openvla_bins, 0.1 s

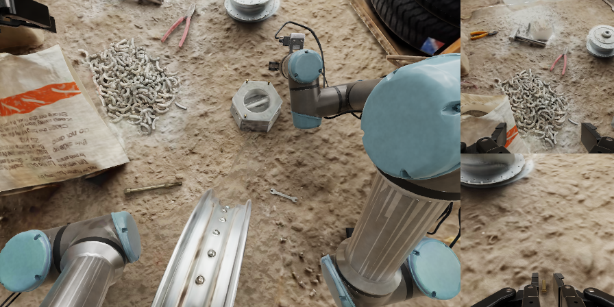R 196 -305 856, 6 -32 94, 100 7 -4, 21. L -335 -209 397, 1 -24 97, 100 1 -1, 88. Camera 770, 0 -29 -96

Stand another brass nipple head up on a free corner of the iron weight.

128 129 131 128 128 128 59 128 128 128 128 128 128 255
